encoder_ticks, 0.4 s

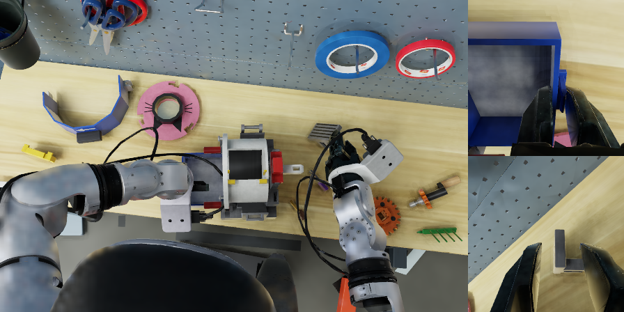R joints -18 -25 13 17 73 5 -16, 335 -186 74, 85 3 -52, -33 -73 -59, 31. L joints -55 38 -85 14 50 -9 -53, 229 98 28, 17 4 -98, -16 99 1, 11. Camera 105 -19 811, 23 3 -97, 14 -99 0
1846,1760,2199,2238,2884,2101,1862,31,1420,2482,1081,2207,2622,1948,1442,11

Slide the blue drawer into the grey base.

1846,1760,2199,2238,2884,2101,1862,31,1412,2447,1083,2233,2619,1947,1437,0
